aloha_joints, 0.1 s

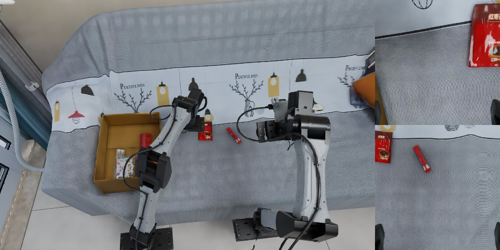R joints -13 77 98 -84 -7 -12, 273 -271 303, 48 1 -88, 2 -100 -1, 98. L joints -29 126 123 -75 -8 -21, 421 20 132, 23 3 -97, -13 -99 -6, 98. Camera -89 48 985, 53 -3 -85, -10 -99 -3
[-0.515, 2.207, 2.138, -1.314, -0.139, -0.366, 0.99, -0.219, 1.336, 1.715, -1.468, -0.121, -0.208, 1.00]

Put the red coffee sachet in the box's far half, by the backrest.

[-0.574, 2.330, 2.267, -1.252, -0.131, -0.428, 1.00, -0.219, 1.336, 1.715, -1.468, -0.121, -0.208, 1.00]
